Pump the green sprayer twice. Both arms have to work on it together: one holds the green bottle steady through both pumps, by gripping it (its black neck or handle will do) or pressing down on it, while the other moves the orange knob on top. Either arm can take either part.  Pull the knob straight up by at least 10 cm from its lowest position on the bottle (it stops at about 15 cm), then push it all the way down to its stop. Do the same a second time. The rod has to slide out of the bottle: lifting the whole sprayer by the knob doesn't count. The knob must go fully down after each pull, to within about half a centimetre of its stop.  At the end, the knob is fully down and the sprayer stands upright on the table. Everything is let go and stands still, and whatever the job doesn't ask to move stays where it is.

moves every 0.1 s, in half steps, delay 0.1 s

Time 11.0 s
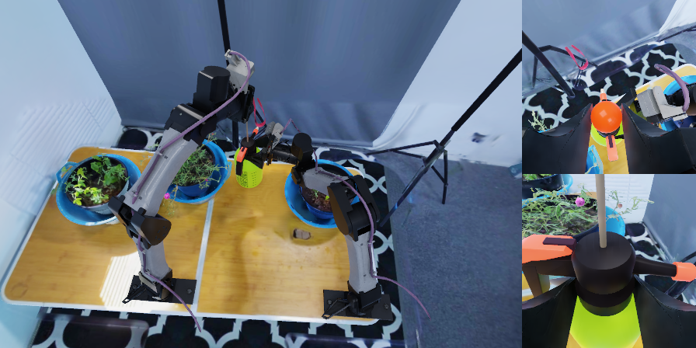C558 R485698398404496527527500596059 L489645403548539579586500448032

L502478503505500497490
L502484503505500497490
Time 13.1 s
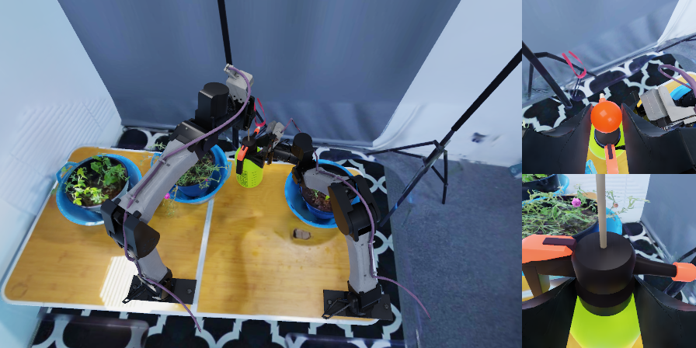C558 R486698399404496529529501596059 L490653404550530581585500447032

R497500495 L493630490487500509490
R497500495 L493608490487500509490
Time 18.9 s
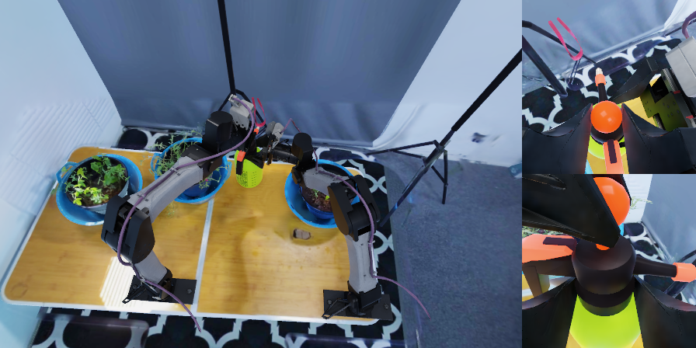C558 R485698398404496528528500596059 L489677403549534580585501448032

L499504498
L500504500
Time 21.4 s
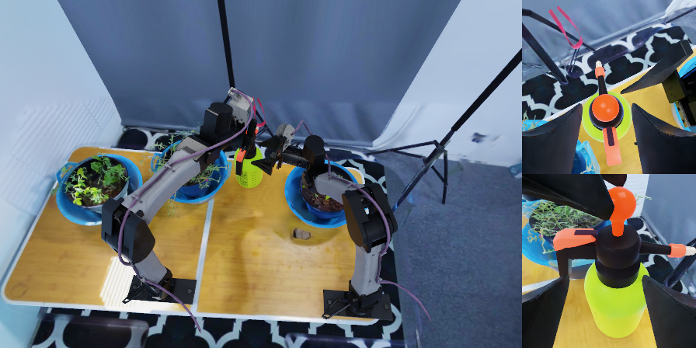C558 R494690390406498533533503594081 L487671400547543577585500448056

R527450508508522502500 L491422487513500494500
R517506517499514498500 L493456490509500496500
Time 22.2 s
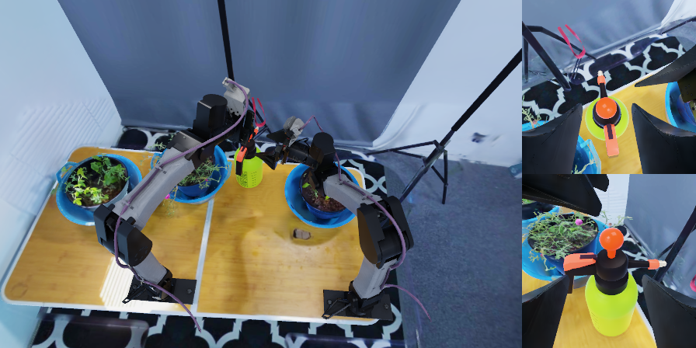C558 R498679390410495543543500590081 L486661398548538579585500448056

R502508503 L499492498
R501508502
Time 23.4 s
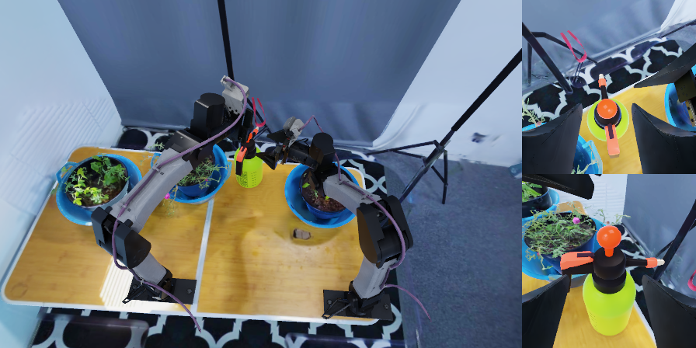C558 R498680390410496543544500590081 L486659398548536580585501448056

hold
hold
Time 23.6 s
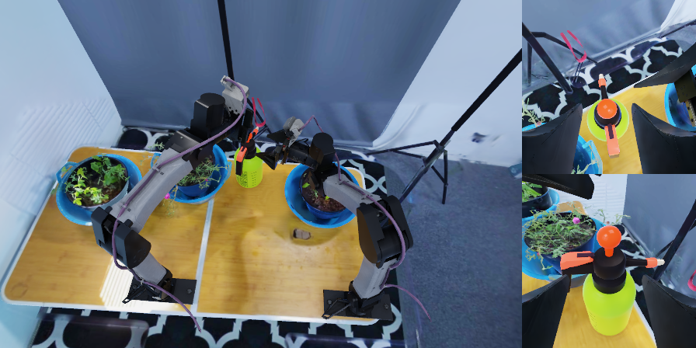C558 R498680390410496543544500590081 L486659398548536580585501448056

hold
hold
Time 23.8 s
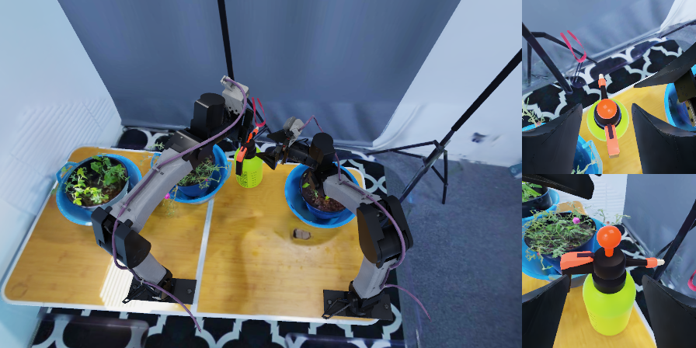C558 R498680390410496543544500590081 L486659398549536580585501448056

hold
hold
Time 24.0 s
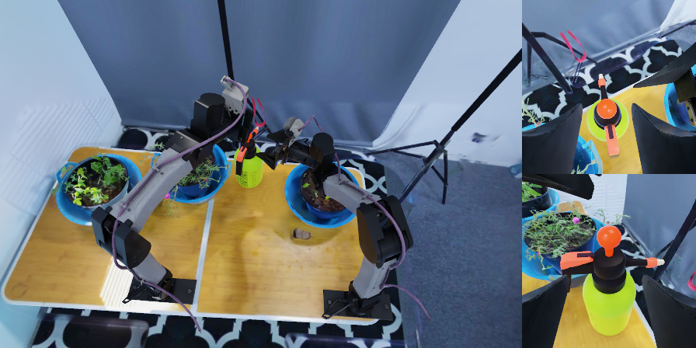C558 R498680390410496543544500590081 L486659398549536580585501448056

L500504500
hold
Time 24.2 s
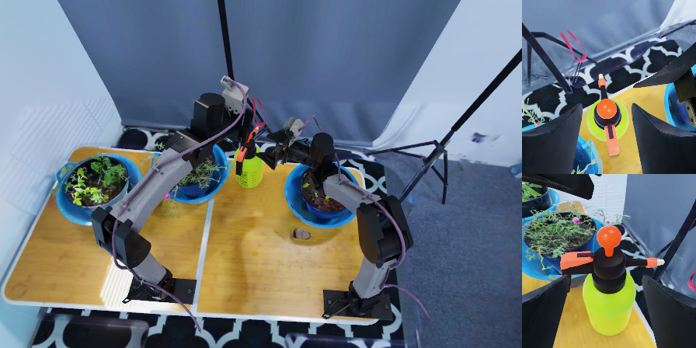C558 R498680390410496543544500590081 L486659398549536580585501448056

done
